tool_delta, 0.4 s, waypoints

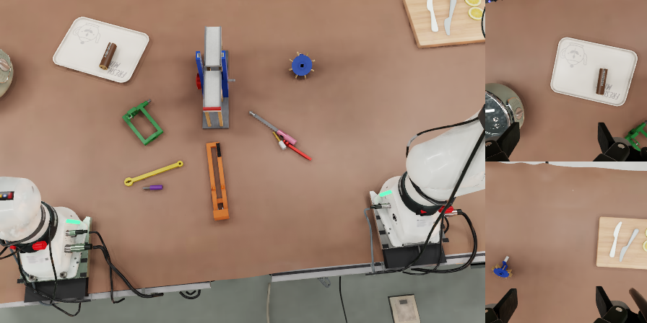R 459 592 868, 0 100 9, 98 -1 19, 89. L -611 691 787, -5 100 3, 99 6 -11, 89. Camera 1088, -1 94 33, 100 1 0

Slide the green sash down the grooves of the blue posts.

R474455522510499503500 L460531512506498520500
